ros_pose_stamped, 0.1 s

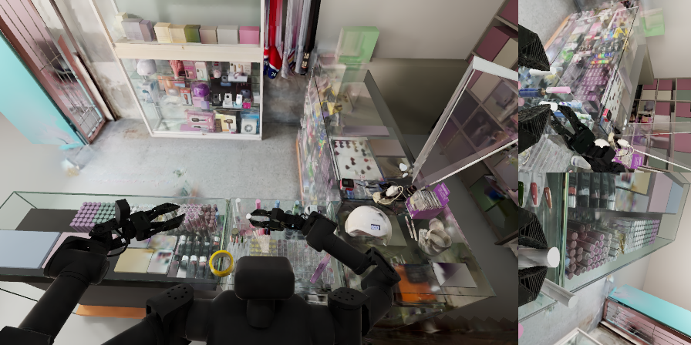R 454 55 112, 32 85 -42, 93 -21 29, 20. L 337 302 346, 61 -71 -34, -76 -65 0, 39. Camera -108 -3 1114, 64 3 -77, 4 -100 0
right_pose: {position: {x: 0.4537, y: 0.0555, z: 0.1117}, orientation: {x: -0.605, y: -0.586, z: -0.487, w: 0.229}}
right_gripper: {position: 0.0198}
left_pose: {position: {x: 0.3365, y: 0.3025, z: 0.3460}, orientation: {x: 0.744, y: -0.343, z: 0.522, w: 0.238}}
left_gripper: {position: 0.0394}

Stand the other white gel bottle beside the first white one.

right_pose: {position: {x: 0.4717, y: 0.1001, z: 0.1084}, orientation: {x: -0.643, y: -0.480, z: -0.533, w: 0.269}}
right_gripper: {position: 0.0000}
left_pose: {position: {x: 0.3365, y: 0.3024, z: 0.3457}, orientation: {x: 0.744, y: -0.343, z: 0.522, w: 0.238}}
left_gripper: {position: 0.0399}
